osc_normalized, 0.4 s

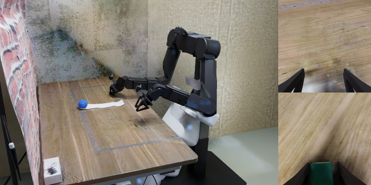R 460 -375 16, 35 -57 -74, -85 -53 0, 41. L 447 163 102, 72 -18 -67, -24 -97 0, 59. Camera 997 1682 791, -33 -88 -34, -94 35 0

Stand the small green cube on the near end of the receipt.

[0.001, -0.002, 0.002, -0.005, -0.002, 0.000, 0.50, 0.000, 0.000, 0.000, 0.000, 0.000, 0.000, -0.21]
